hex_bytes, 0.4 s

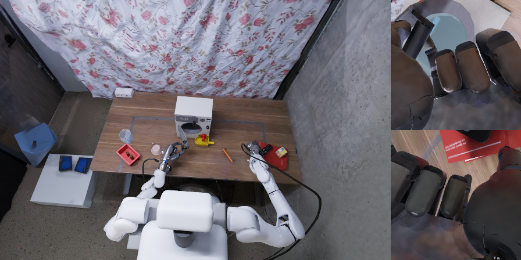R 427 1294 601, 61 78 15, 8 12 -99, 51, tips -69 -131 234, -67 -194 233, -25 -141 141, -5 -144 132, 11 -151 128. L -50 1254 612, 86 36 36, -38 0 92, 13, tips -66 152 213, -68 177 217, -35 149 126, -21 153 116, -2 162 108. Camera 1383, 2 86 52, 100 -2 0

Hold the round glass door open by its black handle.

66B77171D56F499C576C180080080080080080080080080080080080080080080071F808A516E57F27A7DEE800800800800800800800800800800800800800800800
